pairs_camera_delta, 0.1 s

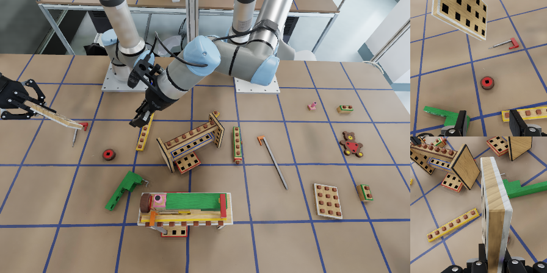R -478 -72 588, 53 43 73, -46 87 -18, 17. L -214 -60 600, -70 38 61, 13 -77 63, 51. Camera 809, 4 -50 -87

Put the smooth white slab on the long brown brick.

R: position x=+25 y=+4 z=-1 rotation rx=-4.6 ry=+1.8 rz=-6.9 grip=-17 | L: position x=-2 y=-5 z=-14 rotation rx=+3.9 ry=-7.2 rz=+1.0 grip=-1
